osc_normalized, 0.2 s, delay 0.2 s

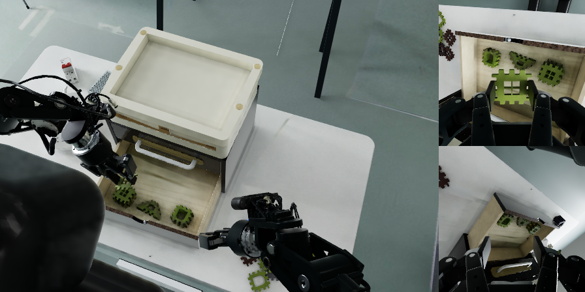R 283 -121 195, 11 59 -80, -59 68 43, 62. L 337 139 195, -1 -39 -92, -14 91 -38, 47. Camera 7 -235 1115, 47 17 -86, 35 -94 0

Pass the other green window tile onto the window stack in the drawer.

[-0.036, -0.226, -0.183, -0.291, 0.007, 0.012, -0.40, 0.034, 0.125, -0.196, 0.254, -0.023, -0.172, 0.16]
